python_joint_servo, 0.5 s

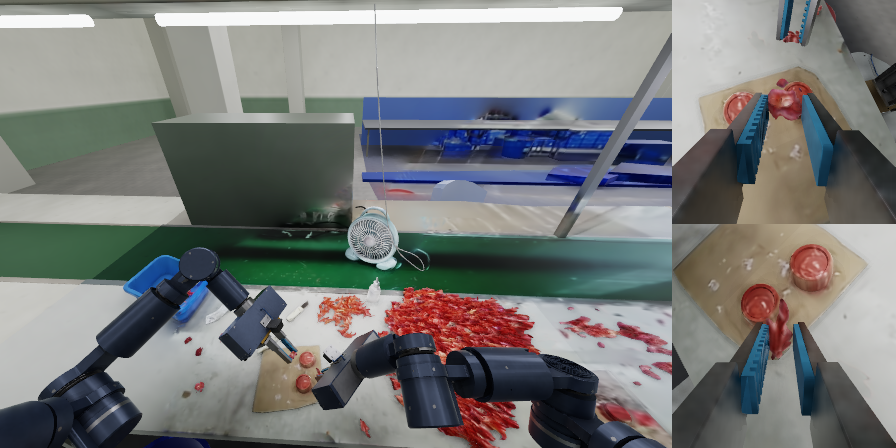R joints 149 -92 7 98 42 -72 -132, 418 28 62, 23 51 -83, 77 -62 -17, 15. L joints -127 -88 127 -84 -68 96 54, 459 114 85, -30 -64 -71, -94 31 12, 21. Torso joints 556. Base. Camera 143 -3 669, 85 0 -53, 0 -100 0
right.servo_j([2.596, -1.611, 0.119, 1.715, 0.740, -1.249, -2.299])
right.gripper.move(0.015)
left.servo_j([-2.216, -1.542, 2.218, -1.465, -1.181, 1.673, 0.948])
left.gripper.move(0.021)
torso.move(0.556)
base.move(0.000, 0.000, 0.000)

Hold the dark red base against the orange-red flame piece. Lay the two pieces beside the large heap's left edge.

right.servo_j([2.605, -1.598, 0.101, 1.714, 0.696, -1.170, -2.567])
right.gripper.move(0.012)
left.servo_j([-2.185, -1.591, 2.217, -1.447, -1.204, 1.623, 1.122])
left.gripper.move(0.017)
